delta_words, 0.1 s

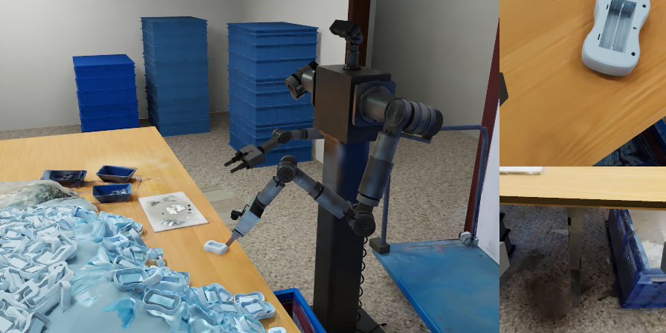R -93 806 2197, -86 40 -32, -36 -4 93, 80. L -57 793 1486, -57 81 14, 22 -2 98, 80. Camera 867, 0 34 94, 100 0 0

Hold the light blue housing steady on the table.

R down 3 tipaway 0 L left 11 up 6 away 15 cw 3 tipleft 4
